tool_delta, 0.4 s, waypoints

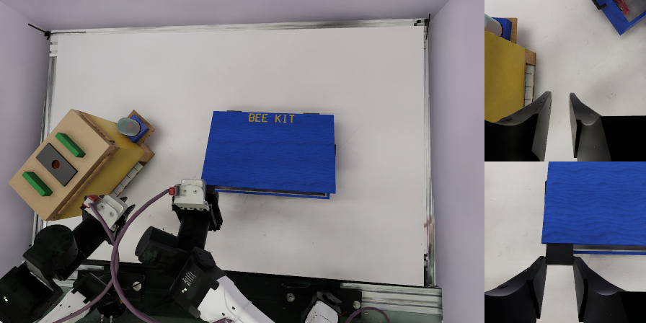R -178 714 -39, 3 62 78, 100 -1 -3, 30. L -355 673 -57, 38 66 64, 78 14 -61, 21. Camera 896, -13 99 5, 99 13 0

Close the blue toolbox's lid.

R448498529499485501489 L500500500500500500499
